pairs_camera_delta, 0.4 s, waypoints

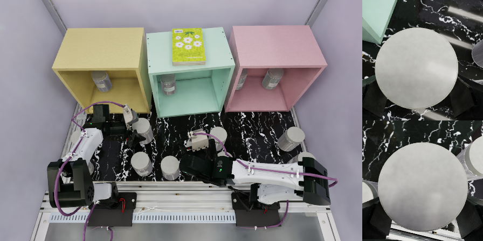R 65 132 874, -17 -43 89, 96 -26 7, 81. L -178 48 947, 86 -5 51, 33 81 -48, 80. Camera 974, -1 -49 -87

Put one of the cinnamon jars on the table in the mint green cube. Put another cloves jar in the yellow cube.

R: position x=-11 y=-70 z=+7 rotation rx=+8.3 ry=+0.9 rz=+11.5 grip=-31 | L: position x=-26 y=-24 z=+0 rotation rx=+0.6 ry=-5.7 rz=-11.2 grip=-31
